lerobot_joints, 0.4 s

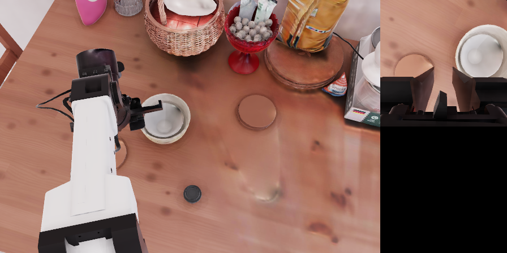R joints 25 121 101 -51 5 -1, 445 195 103, 33 5 -94, 41 -91 9, 25. Camera 139 -14 766, 44 10 -89, 23 -97 0
{"j1.pos": 24.9, "j2.pos": 121.3, "j3.pos": 101.1, "j4.pos": -50.6, "j5.pos": 5.0, "j6.pos": -0.9, "grip.pos": 28}

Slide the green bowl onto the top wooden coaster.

{"j1.pos": 23.5, "j2.pos": 124.5, "j3.pos": 104.2, "j4.pos": -50.6, "j5.pos": 6.8, "j6.pos": -0.7, "grip.pos": 28}
